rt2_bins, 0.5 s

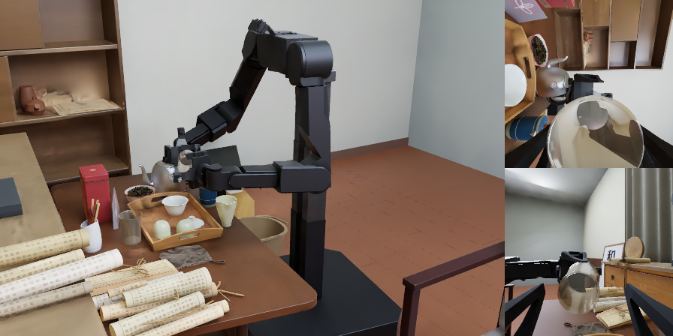R 461 -82 256, 14 87 47, 99 -17 2, 84. L 473 43 246, 27 -96 -2, 0 -2 100, 73. Base. Camera 846 1667 838, -33 -88 -34, -94 35 0

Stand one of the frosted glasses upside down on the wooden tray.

0 127 137 125 128 129 129 37 128 125 129 125 129 128 106 128 128 128
